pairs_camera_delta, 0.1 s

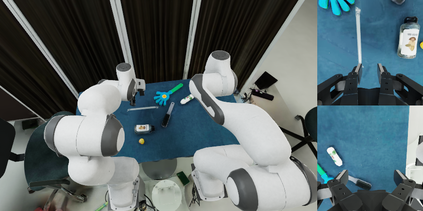R 252 -31 992, 3 51 86, 10 85 -51, 85. L -158 -24 1146, 2 48 87, 9 87 -48, 30. Camera 1155, -2 -51 -86

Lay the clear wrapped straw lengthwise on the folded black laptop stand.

L: position x=+30 y=-3 z=+81 rotation rx=-1.4 ry=-0.3 rz=-0.9 grip=-1
